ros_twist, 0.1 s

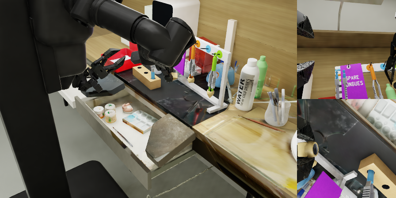R 390 -175 142, 56 22 -80, 55 63 56, 33. L 274 79 204, 82 -26 52, 53 0 -85, 48. Camera -380 -1075 737, 49 70 -52, 81 -58 -1

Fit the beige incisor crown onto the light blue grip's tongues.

right_twist: {linear: {x: 0.007, y: 0.101, z: 0.082}, angular: {x: -0.30, y: -0.45, z: 0.23}}
right_gripper: {position: 0.000}
left_twist: {linear: {x: 0.022, y: -0.032, z: -0.040}, angular: {x: -0.58, y: 0.27, z: -0.38}}
left_gripper: {position: 0.048}
